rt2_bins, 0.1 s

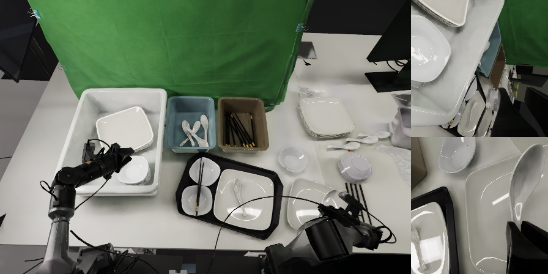R 190 -509 91, 58 12 -80, -39 -82 -41, 13. L 298 219 280, 70 -50 -51, 37 -36 86, 29. Camera -115 -37 1039, 55 -1 -84, 3 -100 3

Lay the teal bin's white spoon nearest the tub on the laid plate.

0 128 128 129 128 128 128 255 128 128 128 128 128 128 179
